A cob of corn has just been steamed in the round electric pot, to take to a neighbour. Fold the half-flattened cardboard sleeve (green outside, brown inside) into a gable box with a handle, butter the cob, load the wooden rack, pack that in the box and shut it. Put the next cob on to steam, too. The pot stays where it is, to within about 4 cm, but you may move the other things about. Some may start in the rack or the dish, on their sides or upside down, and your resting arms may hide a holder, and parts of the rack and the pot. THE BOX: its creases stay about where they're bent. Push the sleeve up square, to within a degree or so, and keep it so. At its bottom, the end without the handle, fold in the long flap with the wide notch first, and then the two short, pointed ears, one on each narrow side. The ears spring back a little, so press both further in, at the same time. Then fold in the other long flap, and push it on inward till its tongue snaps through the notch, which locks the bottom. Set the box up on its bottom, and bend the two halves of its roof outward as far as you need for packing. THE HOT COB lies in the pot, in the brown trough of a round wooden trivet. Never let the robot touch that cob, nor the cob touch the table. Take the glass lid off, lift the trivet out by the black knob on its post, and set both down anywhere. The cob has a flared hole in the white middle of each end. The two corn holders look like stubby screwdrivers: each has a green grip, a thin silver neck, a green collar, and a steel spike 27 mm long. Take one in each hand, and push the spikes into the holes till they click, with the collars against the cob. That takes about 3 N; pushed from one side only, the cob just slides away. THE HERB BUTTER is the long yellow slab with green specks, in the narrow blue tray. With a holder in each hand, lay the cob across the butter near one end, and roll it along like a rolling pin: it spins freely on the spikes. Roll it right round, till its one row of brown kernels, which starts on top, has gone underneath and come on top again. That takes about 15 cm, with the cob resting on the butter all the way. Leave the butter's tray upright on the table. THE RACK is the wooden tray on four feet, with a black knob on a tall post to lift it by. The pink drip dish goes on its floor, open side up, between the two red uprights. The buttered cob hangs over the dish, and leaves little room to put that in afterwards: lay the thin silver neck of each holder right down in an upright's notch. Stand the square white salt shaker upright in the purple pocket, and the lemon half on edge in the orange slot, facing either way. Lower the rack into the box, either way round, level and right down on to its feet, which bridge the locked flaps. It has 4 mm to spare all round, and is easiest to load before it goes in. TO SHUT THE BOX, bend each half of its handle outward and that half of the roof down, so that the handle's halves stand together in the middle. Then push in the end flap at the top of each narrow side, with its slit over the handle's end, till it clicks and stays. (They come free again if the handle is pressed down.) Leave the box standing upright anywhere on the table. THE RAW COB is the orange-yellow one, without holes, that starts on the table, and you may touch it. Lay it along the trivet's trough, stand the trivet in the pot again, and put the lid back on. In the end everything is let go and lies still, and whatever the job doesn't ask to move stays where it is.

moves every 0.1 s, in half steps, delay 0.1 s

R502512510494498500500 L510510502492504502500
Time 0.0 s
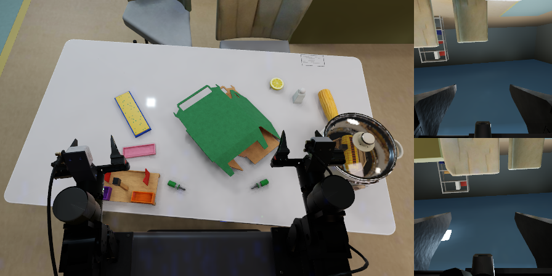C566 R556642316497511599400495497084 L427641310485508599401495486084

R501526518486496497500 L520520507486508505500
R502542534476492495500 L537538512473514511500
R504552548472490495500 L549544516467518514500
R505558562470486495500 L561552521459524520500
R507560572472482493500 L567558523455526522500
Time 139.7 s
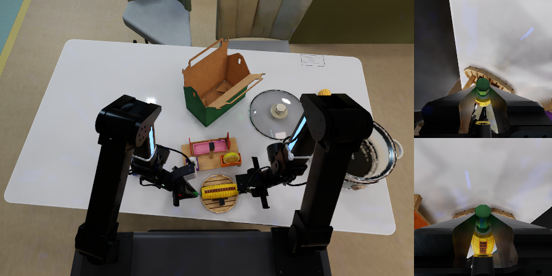C566 R530719296451587494513501401019 L487718290575561475488550586019

R500452496 L496454498
R500438496 L496440496
R500430492 L496432494
R492432494 L490434494
R486438493494500498490 L484440495498500504490
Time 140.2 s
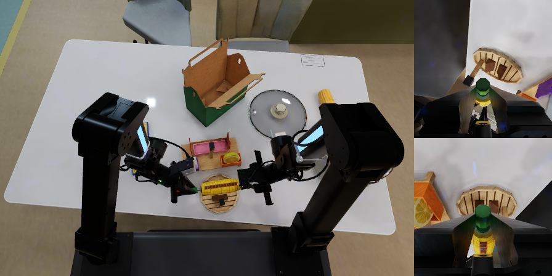C566 R530704297450587496513503401019 L487703291576561476488549586019

R464454500492500498490 L462456500502500504490
R446466505492500500490 L442470507508502504490
R419482512492500500490 L419486510512502505490
R407492518494502500490 L407496514514502505490
R399498521494502500490 L401502515516504505490
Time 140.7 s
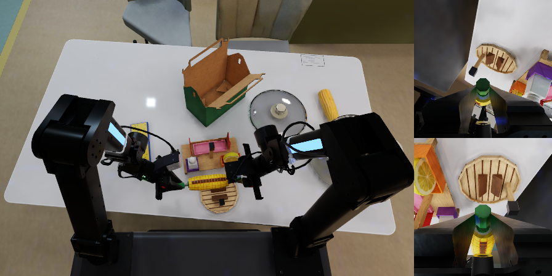C566 R516697299452587491515498401019 L473696293575564481485545588019

R399498523494502500490 L401502515518506503490
R397498523494500500490 L401500515518506503490
R397498521494500500490 L401500511514504503490
R397500519492500500490 L401500509512504503490
R399500519492500500490 L404498507512504503490
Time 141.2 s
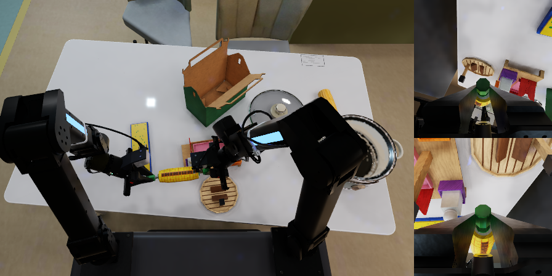C566 R492697305452587487515494401019 L449696299573568491483530594019

R399498519494500500490 L406498507512504503490
R399498517494500500490 L406498506510504500490
R405508519494498500490 L412506506506504500490
R411516520494498500490 L418512506504504500490
R429536525 L435532513502504500490
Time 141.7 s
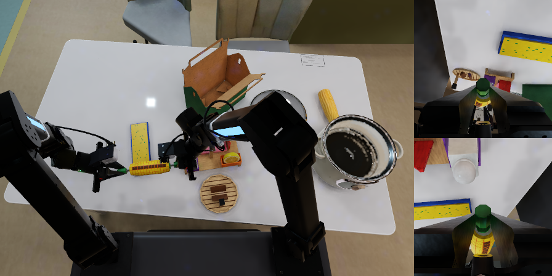C566 R469699312452586483516490402019 L425698306571570501482517597019

R441552527 L447548515
R457562528 L463558514494502498490
R469562529 L475560513492502498490
R479546521 L488544505490502498490
R485532515 L494528502492500498490
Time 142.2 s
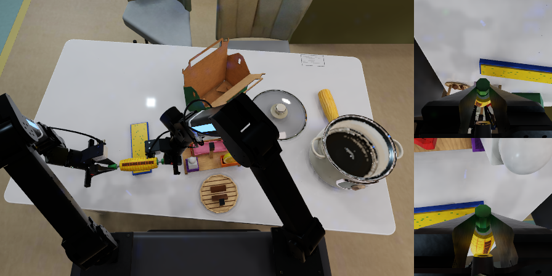C566 R459711318453586481515487402019 L416710312571570502483514598019

R492516510 L498512494492500498490
R496508506 L503504488492500498490
R498504502 L507500486490500498490
R498502502 L507500488490500498490
R498502502 L507500486492500498490
R498504504 L505500486492500498490
R498504502 L505500486492500498490
R498502504 L505500488490500498490
R498502504 L507500488490500498490
R498502502 L505500486490500498490
R498504502 L505500486492500498490
R498504502 L505500486492500498490
R498502502 L507500486492500498490
R498502502 L507500486492500498490
R498504504 L507500486490500498490
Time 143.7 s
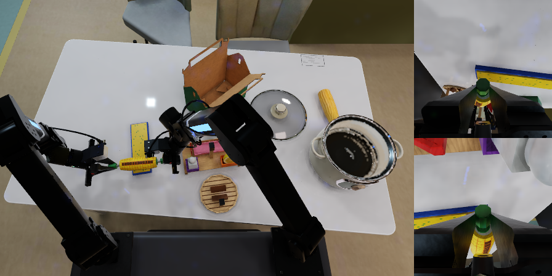C566 R459713318453586481515487402019 L415712313571570502483514598019

R498502504 L505500488490500498490
R498502504 L505498488492500498490
R498502502 L505500486490500498490
R498502502 L505500486490500498490
R498504502 L505500486490500498490
R498504502 L505500486490500498490
L507500486490500498490
L505500486492500498490
R498502504 L505500488494502500490
R498502504 L504500490
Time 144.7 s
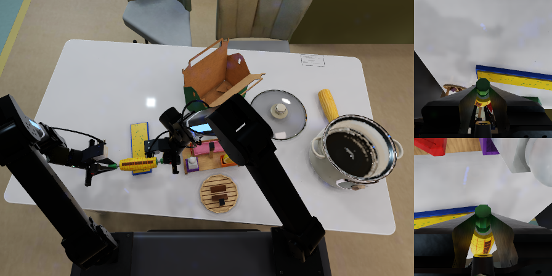C566 R459713318453586481516487402019 L415712313571570501483515597019

L504500490
L502498490
L502498490
L504498490
L504498490
L504498490
R496500506 L505502486492500498490
R494502508 L507506482490502498490
R496512508 L507516482492502498490
R496520506 L507524484492502498490
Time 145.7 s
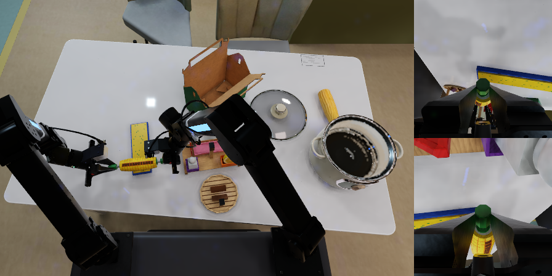C566 R459715319454586480516486402019 L415713312572570500483517597019

R496522506 L505528488494502498490
R494520508 L504526490
R493516512 L504522494
R493512514506500502490 L502516498498502500490
R493508524510500502490 L502512508502502500490
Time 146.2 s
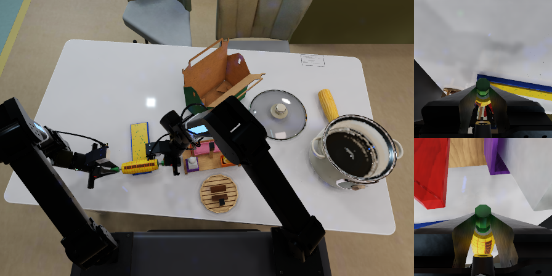C566 R458719319453586480517486402019 L415718312572569500483518597019

R492508532514502503490 L501510516504502502490
R490508544518502503490 L499510528510502502490
R489508554524502501490 L496510538514502503490
R489508560526502501490 L496510546516502503490
R489508558526502501490 L498510544514502505490
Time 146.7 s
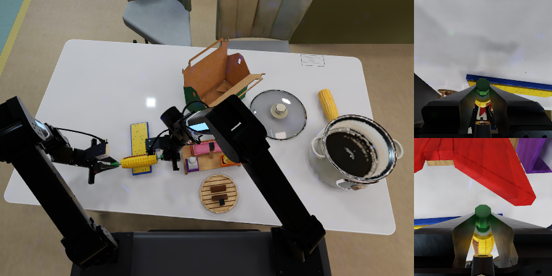C566 R457719326451586487517495402019 L414718319571570506482510598019

R491508556524502501490 L498510542514504505490
R491508556524502501490 L498512542514504505490
R493508554524502501490 L500512542514502503490
R493508554524502499490 L500512540512502505490
R493510554524502499490 L498512540512504505490
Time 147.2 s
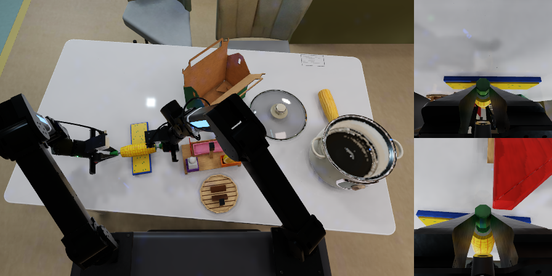C566 R455719338448585500517510402019 L412718329570570514481498598019

R494510552522502499490 L498514542512504505490
R494510550522502501490 L500514540512504505490
R496510550522502499490 L500514538512504505490
R496510548520504499490 L500514540512504505490
R498510548520504499490 L500514540512502505490
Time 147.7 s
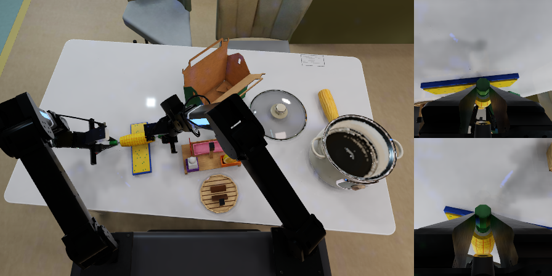C566 R452719349446583512517525405019 L409718340568569522482486597019

R498510548520504499490 L500516540512504505490
R498510548520502499490 L502516540512504505490
R498510544518502499490 L502516536512504505490
R500510542518502499490 L502516534510502506490
R500508532514504497490 L503514526506502504490
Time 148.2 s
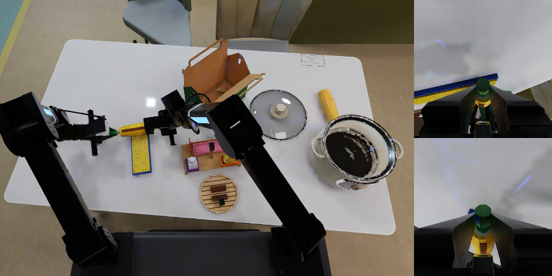C566 R451719359444579523516538409019 L408718350567567531482475595019

R503506526512504497490 L505512518504504504490
R505496514506504496490 L508502506
R506486508 L508492502
R506478506 L508480500
R502466506 L506472498
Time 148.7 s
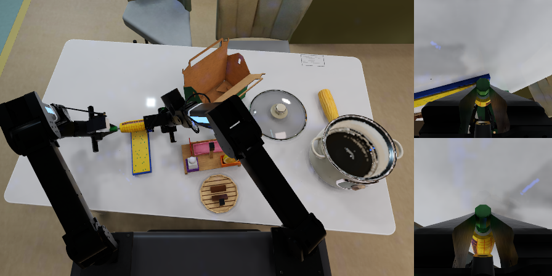C566 R451719361445579526516541410019 L408717353567568531483473595019

R500466508 L502476498
R498476506 L502484498
R500488504 L502496496
R500492502
R498492504
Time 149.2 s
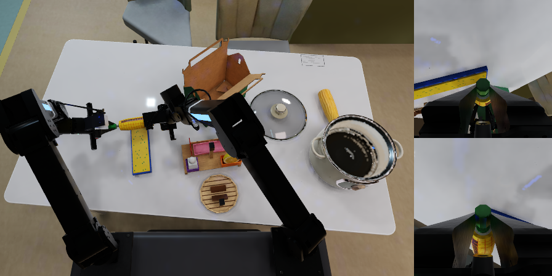C566 R451715361445579526516541410019 L408713353567568531483473595019

R498492506
R498492506
R498492506
R498492506
R498492506
R498492506
R498492506
R498492506
R498494504
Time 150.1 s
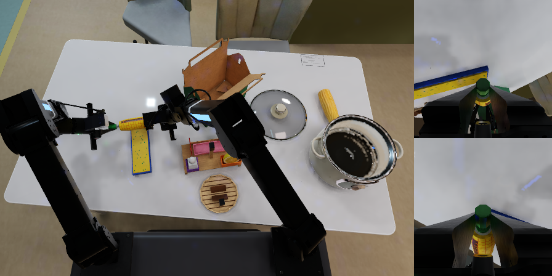C566 R451714362446579527516541410019 L408713353567568531484473595019

R498496504
R498496504
R498496504
R498496502
R498496502
R498496504
R498496502
R498496504
R498498504
R498496502
R498496504
R498498504
R498496504
R500490498 L502492500504500502490
R500484494502500502490 L504486498506498502490
R507474482 L511476486
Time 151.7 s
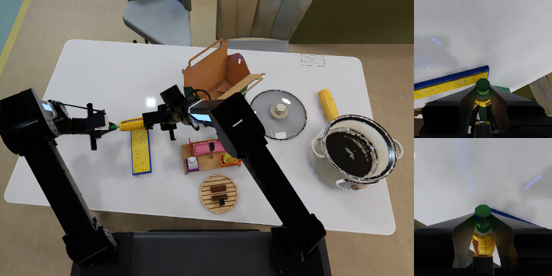C566 R452713361446580527516541410019 L409712352566568531484472595019

R513466475 L515470477
R518458465 L522462463
R520452459 L522456457
R520450455 L524454455
R520450455 L524454455
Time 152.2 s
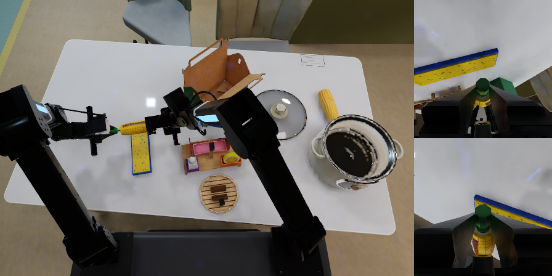C566 R457704351446579527516542411019 L414703342565568532484472594019

R526454459 L530456459
R530456461 L534458462500500498490
R547462472 L551464472496500498490
R561466481504502504490 L565470481492500498490
R578472494506502504490 L582474492490500496490
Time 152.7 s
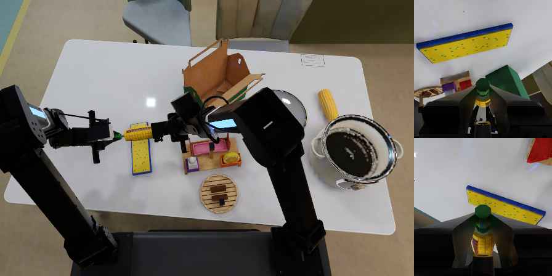C566 R468695342446579528515542411019 L425694334566569530485473595019

R586474500506500504490 L590478498488498495490
R590476504506498504490 L594478500486496495490
R592476504506498502490 L594478500484496495490
R590474504508498502490 L594478500484496493490
R592474502508498502490 L594478500486496493490
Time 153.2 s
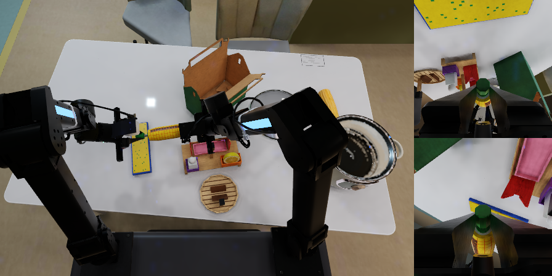C566 R490690341446578531514545412019 L447689333567571522486484598019

R592476500508498504490 L596478501486496493490
R594476500506498502490 L596478503486496495490
R592478500506498502490 L594480500486496495490
R590482498506498502490 L592480500486496495490
R574500498504496502490 L576498502488496495490
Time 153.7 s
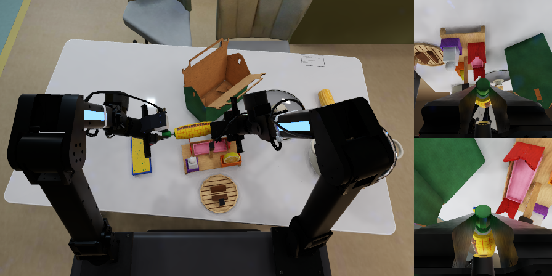C566 R513685340445576535513549413019 L470685332568572514485495599019

R562518499 L564516503490496496490
R538546500 L540544504494498496490
R522566499504498502490 L522564507
R508564502 L508562508
R504554504 L503552512
